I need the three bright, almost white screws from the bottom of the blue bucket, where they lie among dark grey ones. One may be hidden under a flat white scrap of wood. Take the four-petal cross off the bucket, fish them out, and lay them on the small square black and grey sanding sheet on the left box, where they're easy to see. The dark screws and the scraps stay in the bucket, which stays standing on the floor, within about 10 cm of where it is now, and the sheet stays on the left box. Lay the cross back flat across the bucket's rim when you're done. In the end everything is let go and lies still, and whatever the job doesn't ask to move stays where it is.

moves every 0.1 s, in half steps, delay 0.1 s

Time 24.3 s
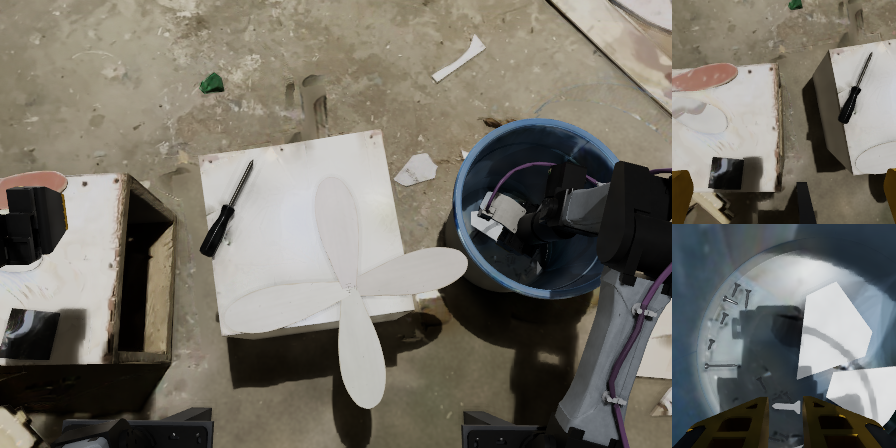C577 R583765305476597507550506587013 L418625283497589545600503501093

R510454501
R509458505
R509460509
R509460511
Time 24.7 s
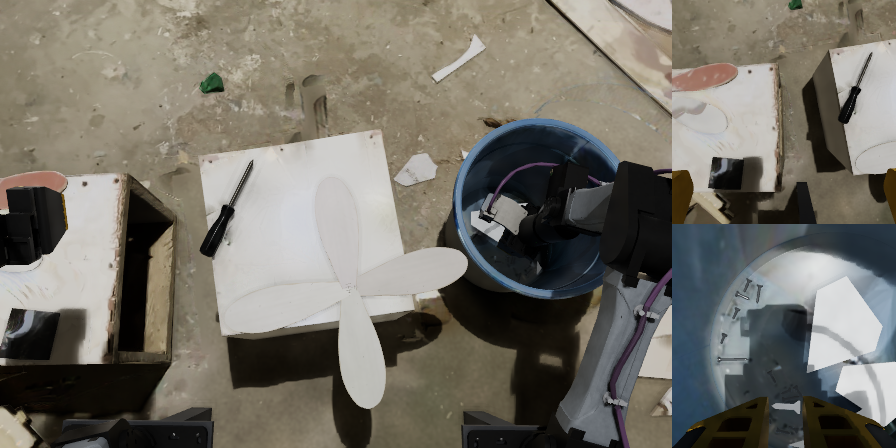C577 R583764304475597505550509586013 L418625283497589545600503501093

R511460511
R508462513
R507474511
R500488504
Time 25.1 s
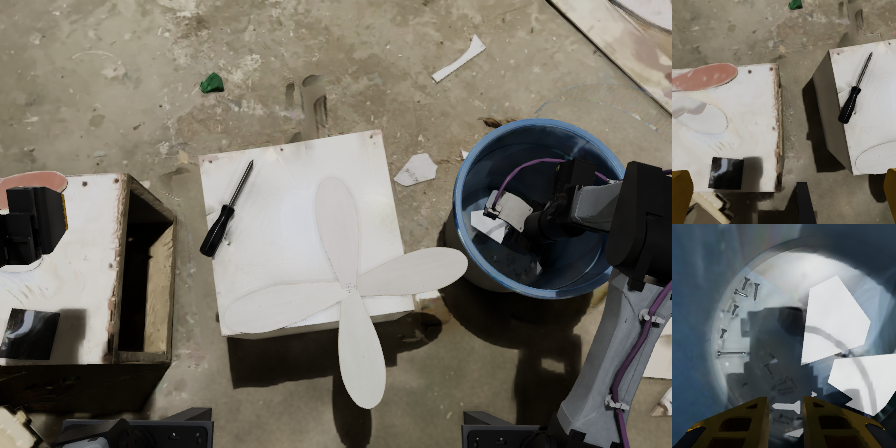C577 R584760305475597506550507586013 L418625283497589545600503501093

R496500498
R497502494
R498502498
hold
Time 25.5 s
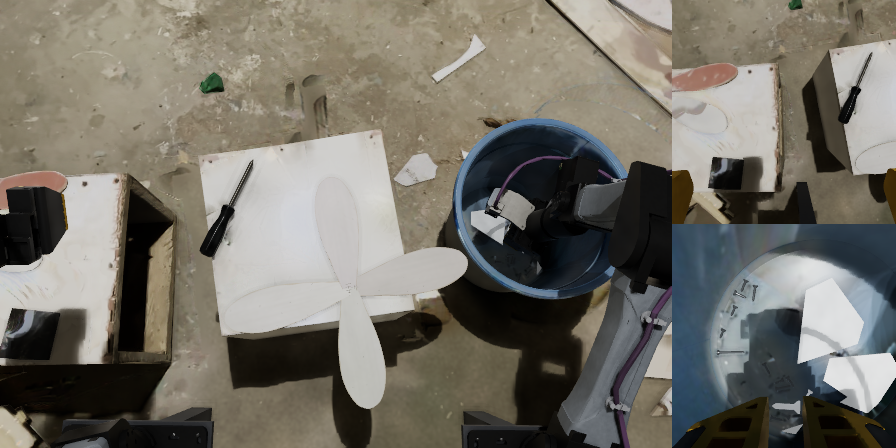C577 R584759305475597506549507587013 L418625283497589545600503501093

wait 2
R502478502498500496500
R502454504497500494500
R505408507495500489500
R512372516496500483500
R516340518494500479500
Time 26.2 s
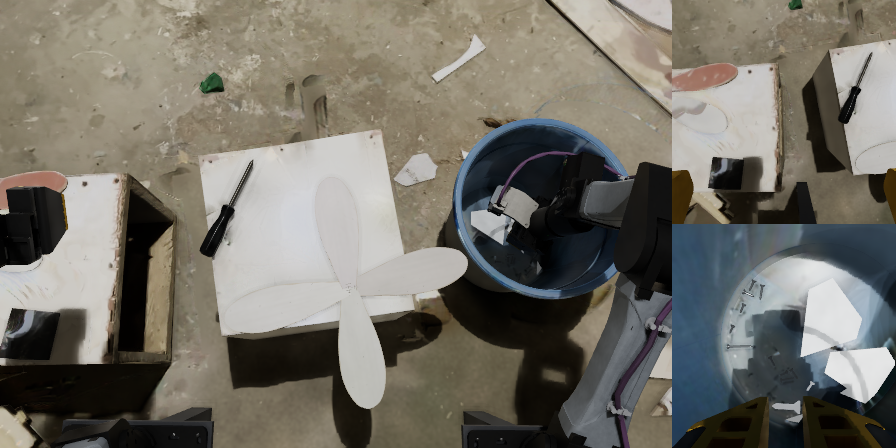C577 R585751305476597505549508587013 L418625283497589545600503501093

R513328512491500475500
R506326499487502474500
R505326493487504472500
R479330487491504473500
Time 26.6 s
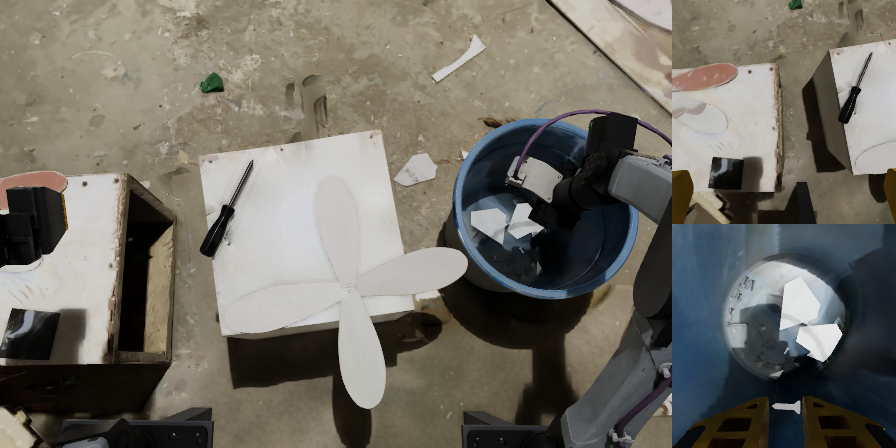C577 R586723310484599506548502588013 L418625283497589545600503501093

R456332483497502471500
R407366467501498478500
R376400459506494483500
R354450444507492491500
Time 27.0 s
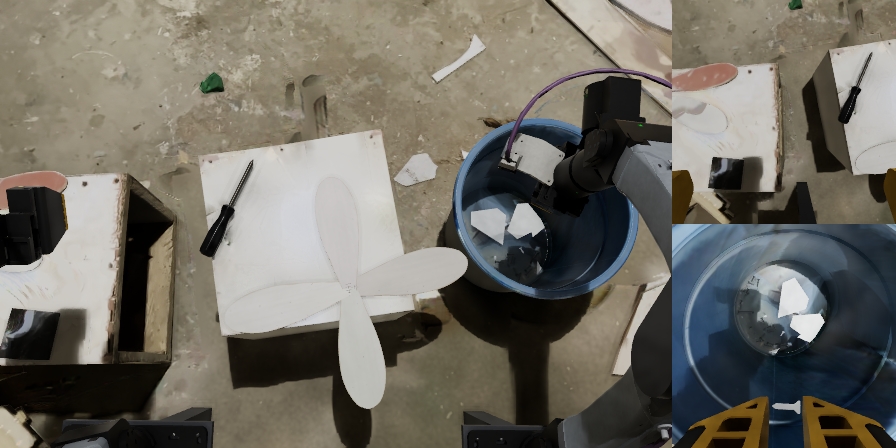C577 R576697308493599509544494590013 L418625283497589545600503501093

R346484437508492497500
R345500445512492501500
R343498463522492505500
R337492480529490512500
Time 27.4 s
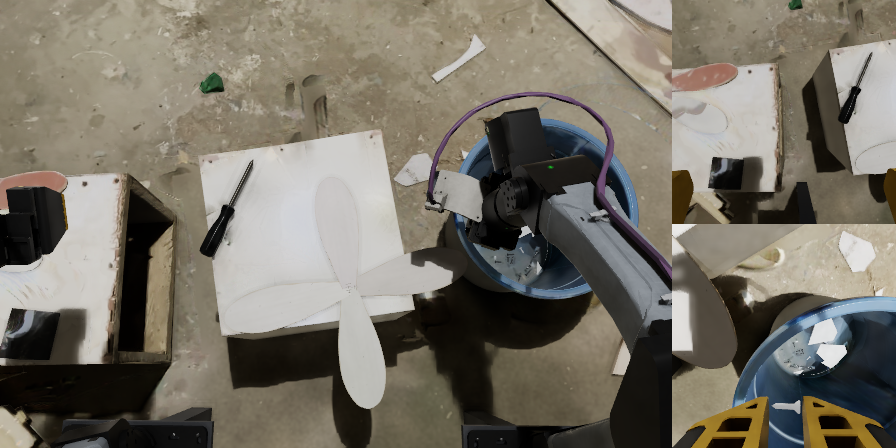C577 R549694294492599507531496595013 L418625283497589545600503501093

R332488486530490516500
R328486487530492522500
R323486485527494525500
R319486482524496531500
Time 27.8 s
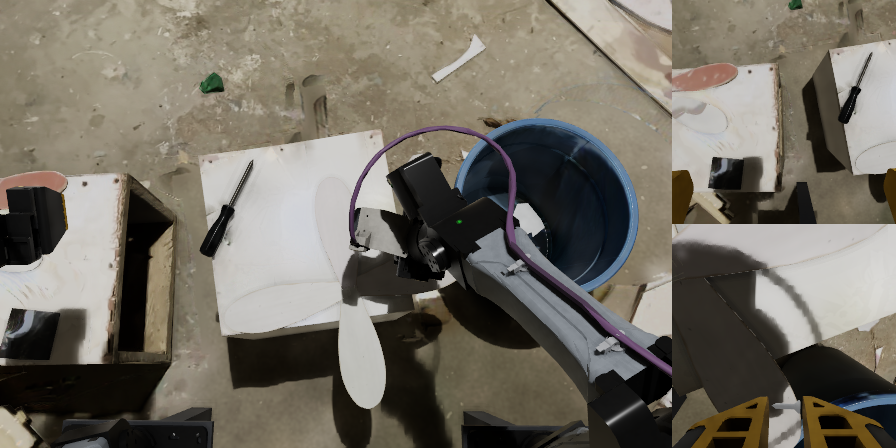C577 R523694286484598513517490598013 L418625283497589545600503501093

R315488482522498533500
R311492481516502536500
R302494484514504538500
R294490487511506544500
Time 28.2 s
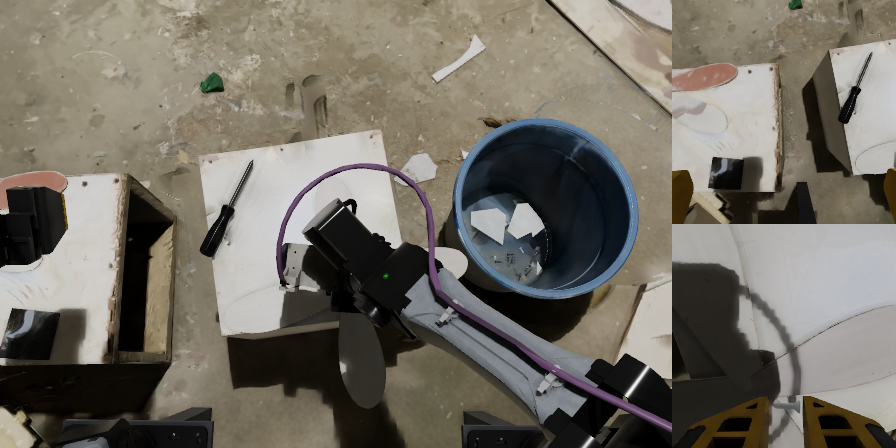C577 R498694276472595516510486599013 L418625283497589545600503501093

R288484485508506547500
R285482480506508549500
R281482476502510551500
R282482472499510554500
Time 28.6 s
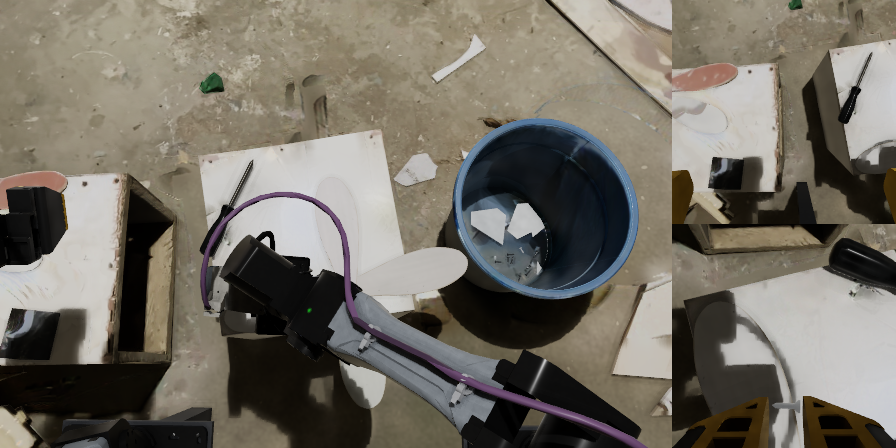C577 R470695269457589516509486599013 L418625283497589545600503501093

R282482470497512556500
R284480468493512558500
R281478463491512559500
R280484467491512561500
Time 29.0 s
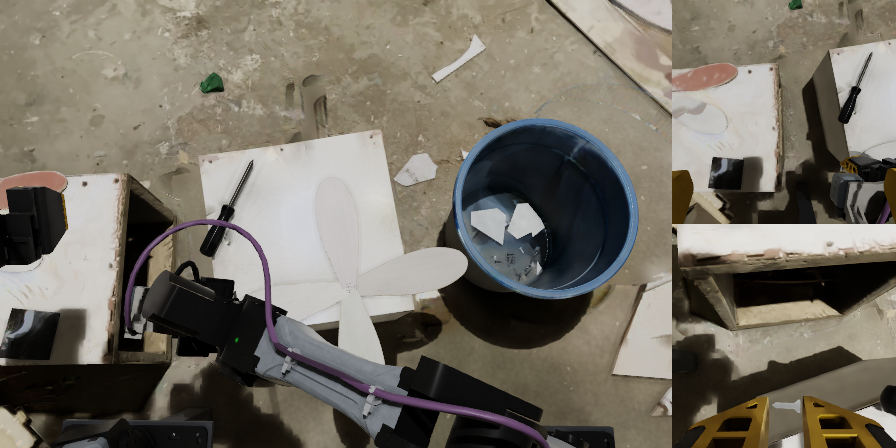C577 R441696262441579514512492599013 L418625283497589545600503501093

R282490470489512561500
R298506484491510559500
R315518494493508556500
R344524507500506550500
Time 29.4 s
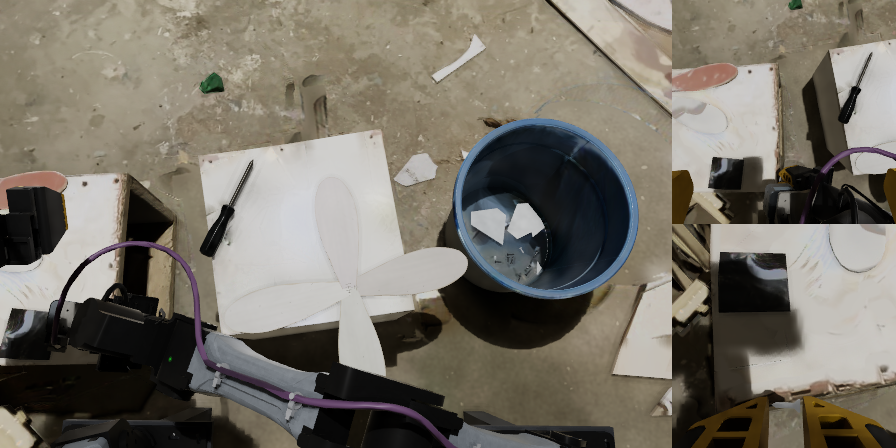C577 R410699257425565511514499599013 L418625283497589545600503501093

R364524512502506549500
R398526508503506541500
R423528503504504537500
R450524496503504527500
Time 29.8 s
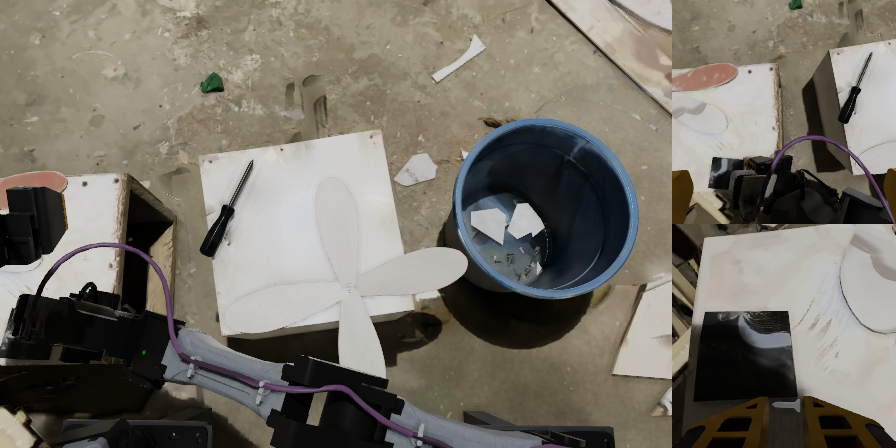C577 R393706259416553513516501599013 L418625283497589545600503501093

R464518494501504522500
R475504491502504520500
R477494491502504518500
R477490491502504518500
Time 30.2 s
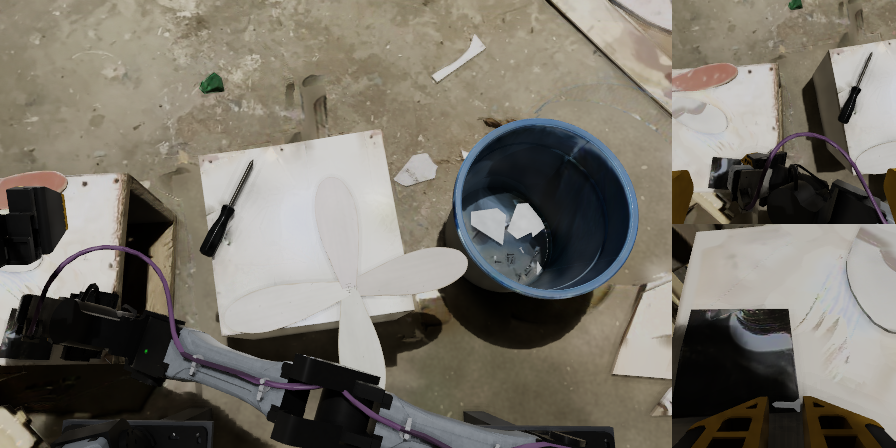C577 R390711260414550513516501599013 L418625283497589545600503501093

R479490491500504518500
R479490491502504518500
R479490491502504518500
R481492492502504516500
R484492496502502514500
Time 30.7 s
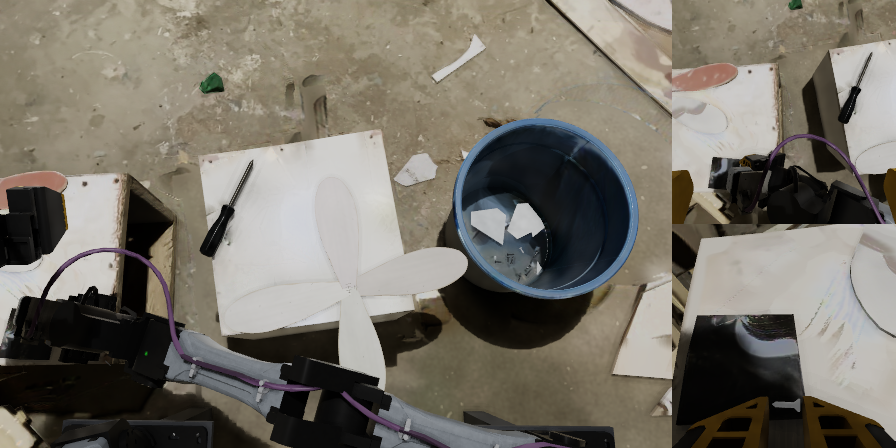C577 R389711258413548512515502599013 L418625283497589545600503501093

R489486505503504512500
R493480511503504508500
R497484512501504506500
R499490508
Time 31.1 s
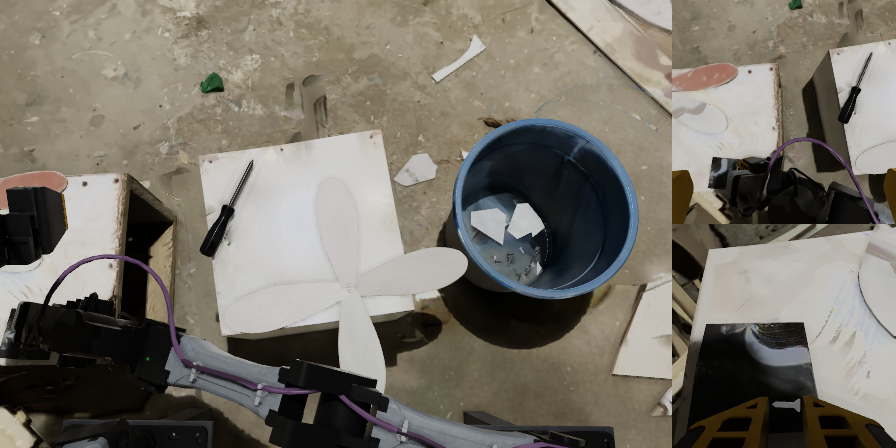C577 R387711257411544513516503599013 L418625283497589545600503501093

R501496506
R502500504
R502502504
R502502504
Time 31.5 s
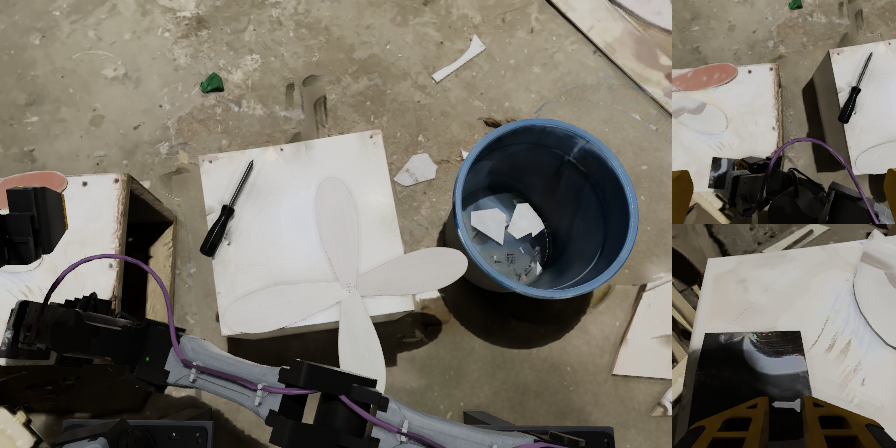C577 R387710258410542514516503599013 L418625283497589545600503501093

hold
R502506500
R504508498
R504510498
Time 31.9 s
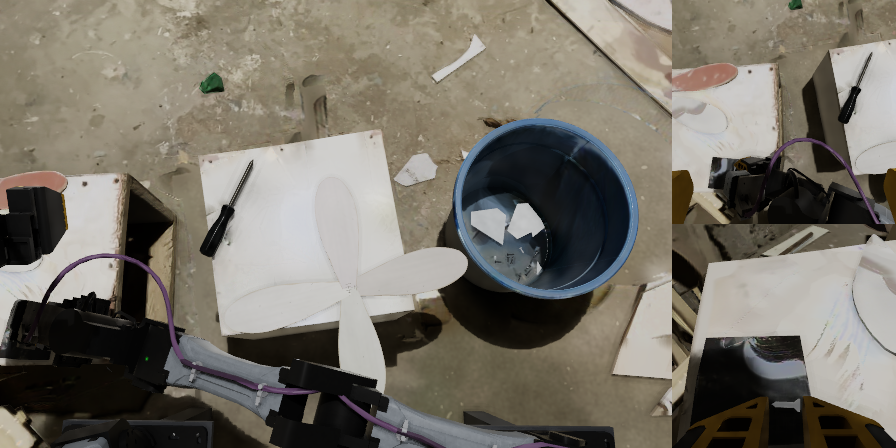C577 R387709258410541514516503599013 L418625283497589545600503501093

R504510498
R504510498
R504510498
R504510498
R504508498
R498512498500498498500
R495514495502498502500
R492508497
R494504497
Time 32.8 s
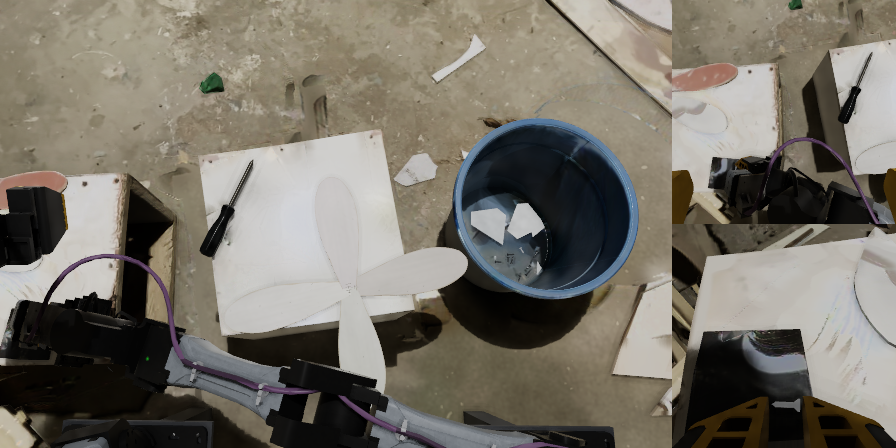C577 R387711258411543514517503599013 L418625283497589545600503501093

R494492501
R494488501
R494488501
R492488499
R494488499
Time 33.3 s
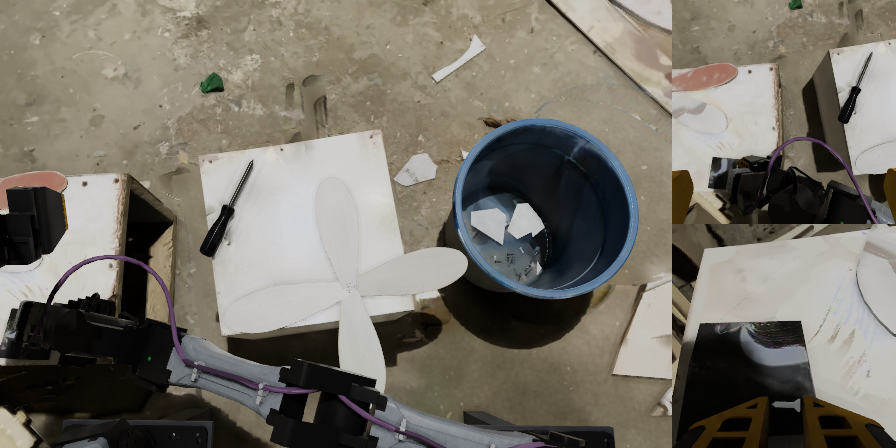C577 R387712258411543514517503599013 L418625283497589545600503501093

R496492500
R498494500
R498494500
R498496500
R498496500
R498496500
R498496500
R498496502
R498496502
R498496502
